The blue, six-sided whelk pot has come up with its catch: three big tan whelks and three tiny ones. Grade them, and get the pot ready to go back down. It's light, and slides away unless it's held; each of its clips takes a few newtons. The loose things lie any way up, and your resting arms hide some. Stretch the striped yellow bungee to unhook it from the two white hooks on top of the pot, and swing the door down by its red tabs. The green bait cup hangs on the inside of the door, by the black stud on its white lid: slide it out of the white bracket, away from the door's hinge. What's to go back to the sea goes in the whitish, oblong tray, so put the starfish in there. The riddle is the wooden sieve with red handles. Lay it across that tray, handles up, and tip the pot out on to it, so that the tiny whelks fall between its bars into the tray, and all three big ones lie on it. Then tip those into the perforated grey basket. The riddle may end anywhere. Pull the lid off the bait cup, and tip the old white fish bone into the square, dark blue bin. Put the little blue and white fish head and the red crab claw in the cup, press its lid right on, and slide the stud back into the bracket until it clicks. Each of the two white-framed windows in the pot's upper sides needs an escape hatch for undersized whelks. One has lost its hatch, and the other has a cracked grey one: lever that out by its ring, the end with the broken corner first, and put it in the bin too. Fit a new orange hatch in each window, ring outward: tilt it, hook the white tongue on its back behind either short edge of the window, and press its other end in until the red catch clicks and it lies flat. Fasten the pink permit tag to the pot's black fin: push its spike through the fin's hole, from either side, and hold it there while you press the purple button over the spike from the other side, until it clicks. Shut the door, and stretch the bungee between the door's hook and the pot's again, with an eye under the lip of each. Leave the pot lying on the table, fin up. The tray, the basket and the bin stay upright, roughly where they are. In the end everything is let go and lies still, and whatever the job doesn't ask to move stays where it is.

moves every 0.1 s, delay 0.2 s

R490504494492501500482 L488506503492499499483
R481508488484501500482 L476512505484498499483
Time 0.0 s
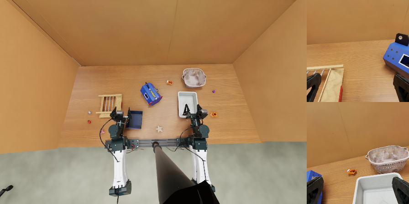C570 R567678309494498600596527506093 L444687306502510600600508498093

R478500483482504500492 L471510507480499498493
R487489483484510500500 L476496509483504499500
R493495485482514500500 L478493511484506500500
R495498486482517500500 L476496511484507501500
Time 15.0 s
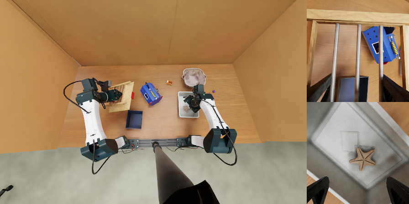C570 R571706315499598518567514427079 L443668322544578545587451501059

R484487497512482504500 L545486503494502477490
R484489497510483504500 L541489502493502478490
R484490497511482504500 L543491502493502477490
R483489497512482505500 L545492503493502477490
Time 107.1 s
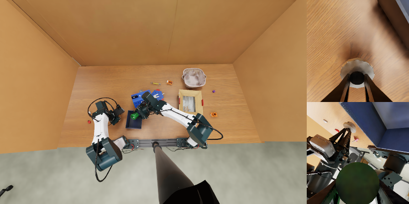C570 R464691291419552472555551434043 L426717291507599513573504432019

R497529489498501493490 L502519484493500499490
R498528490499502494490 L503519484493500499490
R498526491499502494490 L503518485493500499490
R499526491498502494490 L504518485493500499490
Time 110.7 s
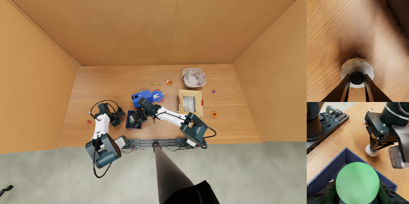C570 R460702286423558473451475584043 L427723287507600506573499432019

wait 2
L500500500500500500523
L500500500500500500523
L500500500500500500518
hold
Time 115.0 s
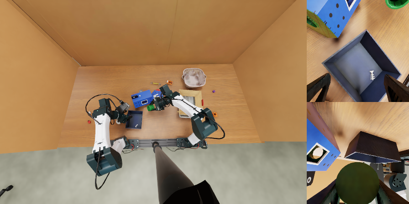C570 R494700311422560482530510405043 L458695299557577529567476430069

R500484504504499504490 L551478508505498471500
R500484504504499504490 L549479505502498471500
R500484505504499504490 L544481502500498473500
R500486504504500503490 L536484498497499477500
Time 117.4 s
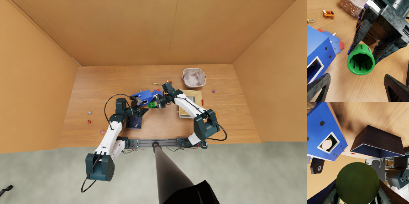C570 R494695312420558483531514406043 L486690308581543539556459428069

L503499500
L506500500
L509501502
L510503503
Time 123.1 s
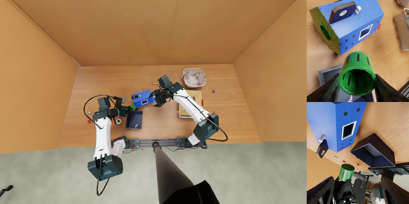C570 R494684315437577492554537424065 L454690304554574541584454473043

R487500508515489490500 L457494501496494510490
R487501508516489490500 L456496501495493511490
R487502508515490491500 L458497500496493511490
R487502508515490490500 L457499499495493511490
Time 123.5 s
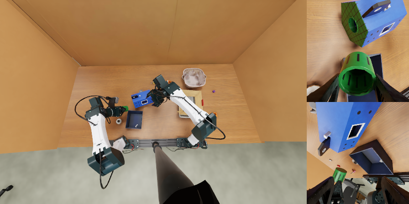C570 R490682316444583498564542436065 L441691303543581539590458487043

R487502509515490490500 L455501498493492511490
R487502509515490490500 L456501498493493510490
R487502508516489490500 L456502497493492510490
R487502508516489489500 L455504497492492510490
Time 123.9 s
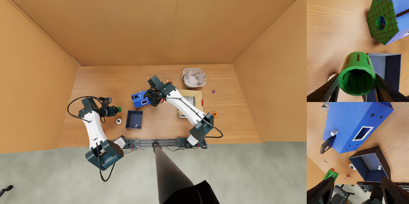C570 R487682317450587504573544448065 L428694302532588535594466500043

R487502508515490489500 L456504497492492510490
R487503509515490489500 L455506496491492510490
R488504509516490489500 L454507496492491510490
R488503508516490490500 L453508497492491511490
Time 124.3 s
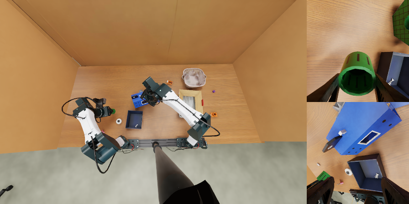C570 R483681317457589513581544461065 L416698300523593528595472513043

R487503509516489490500 L453510497492490511490
R485501510516489490500 L453511497492490510490
R484502511517490490500 L453512497491489510490
R484502510517490490500 L453513497491488510490
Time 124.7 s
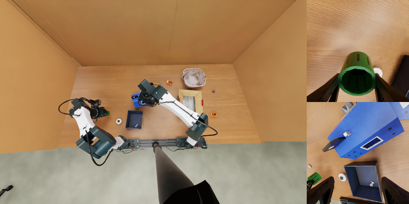C570 R481682318464591522588541476065 L401705298512597519595483525043

R485502510517490490500 L453514496491488510490
R485502510517490490500 L452514495491488510490
R483503511518489489500 L457520495492489509490
R482504511520488487500 L462525497493491508490
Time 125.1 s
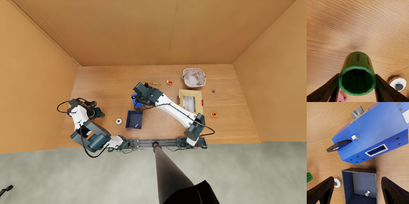C570 R477683319469589532593536490065 L389713297503599510593494536043

R485504510516490489500 L474518497495493506490
R485504510517489488500 L484513497496495504490
R484505510519489488500 L490509498498497503490
R481507509522487486500 L494508497499498501490
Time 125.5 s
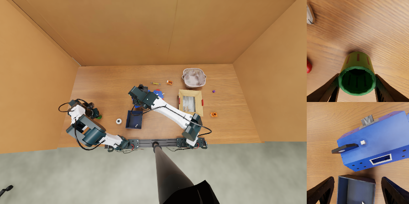C570 R473683321472586543596529505065 L382720297497600506591500541043

R482512507522486484500 L498506496
R486520507521487481500 L499504495
R488523507521487479500 L498502496
R492525509516491482500 L498502496
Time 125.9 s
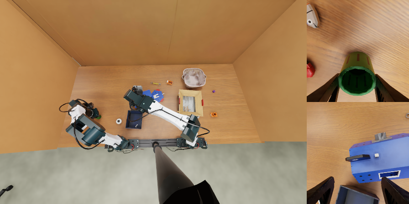C570 R466682323471577557596520521065 L381721297496600506591501542043

R496524510510494485500 L498502497
R498522510506497489500 L499502497
R498521509504498491500 L499501498
R498520509503498493500
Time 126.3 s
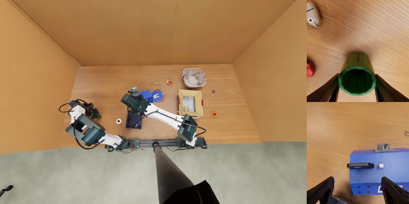C570 R463686325474572564595507530065 L381722297497600505591501542043

R498520509502499493500
R498521508502499493500
R498521508502499494500
R498516508502499495500
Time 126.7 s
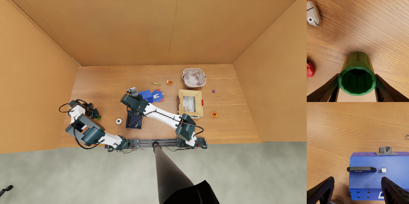C570 R462689326474572565594504532065 L381722296497600505591501542043

R501515506501500495500
R502515506501500495500
R502514506501500495500
R502515505501501495500
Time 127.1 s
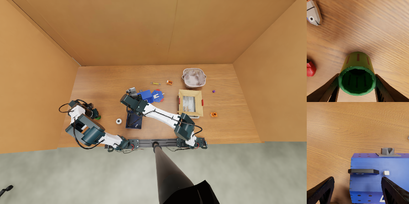C570 R461689327474571565594504533065 L381722296496600505590501543043

R502515505500501495500
R502512504500501496500
R501505504
R501499503
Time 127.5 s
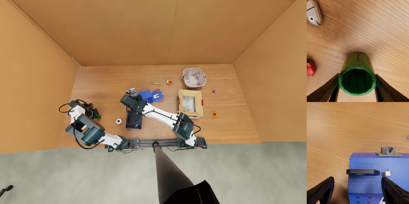C570 R462693327476572565594501533065 L381722296496600505590501543043

R500497502
R499497501
R499498500
R499498500
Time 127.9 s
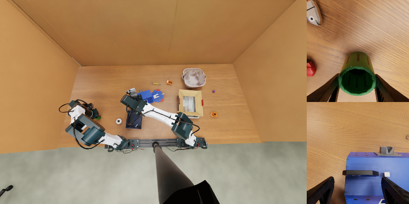C570 R462693328478572566594499533065 L381722296496600505590501543043

R499498500
R499498500
R499498500
R499498500
R499498500
R499501503 L500500501500500501523
R499504506 L500500501500500501523
R499509508 L501500500500500500520
R498511507
R498511505 L501498502
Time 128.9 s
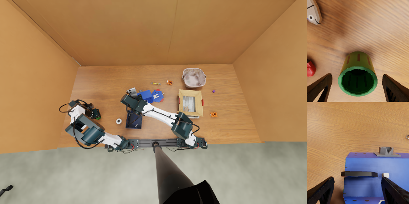C570 R462695330478572566595499532065 L381722296497600504590501543065

R498512502 L501498501
R498514501 L500498501
R499516501 L500498501
R500517501
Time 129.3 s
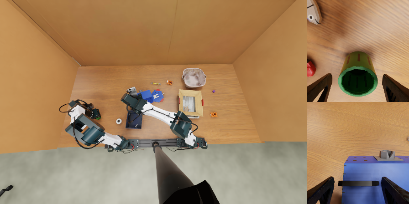C570 R461695332477571567595500532065 L381722296497600504590501543065

R501515500
R502513498
R502512497
R502511496
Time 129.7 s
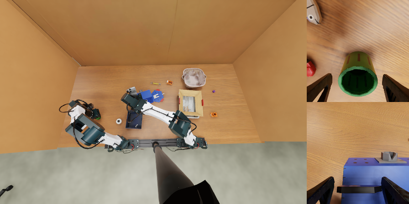C570 R461697333477570567595500532065 L381722296497600504590501543065

R502511496
R502512496498498498500
R501510496
R501507497
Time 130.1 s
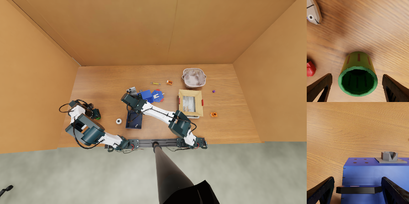C570 R461698333478571567595500532065 L381722296497600504590501543065

R500504499
R500502499
hold
hold
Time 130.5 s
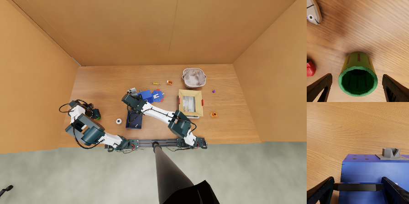C570 R461700332477572566594499533065 L381722296497600504590501543065

R500500500500500500460 L500488500
R500500500500501500460 L501478499
R500500500500500500460 L493467498500497501500
R500500500500500500460 L481461499501494502500
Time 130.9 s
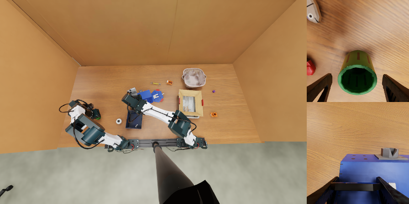C570 R461700332477572566594499533051 L382719294499600502590500543065

R500500500500501500460 L468466494501490502500
L461473488500486500500
L468485489499488499500
L471506490498488497500
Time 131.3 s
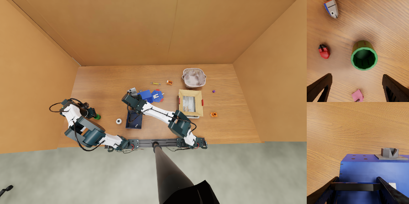C570 R461700332477572566594499533051 L376708292498600503587501550065

L475519489497488495500
L475522488497488495500
L480517491497490496500
L487517495498494498500
